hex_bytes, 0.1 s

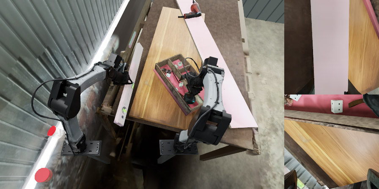R 251 706 447, -32 88 34, 41 45 -79, 77. L -63 773 511, 55 81 18, 83 -53 -15, 23. Camera 922, 2 87 48, 100 -2 0

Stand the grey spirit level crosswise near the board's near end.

77578780F8C87B879538B7C88747C370F80B7A0FFF
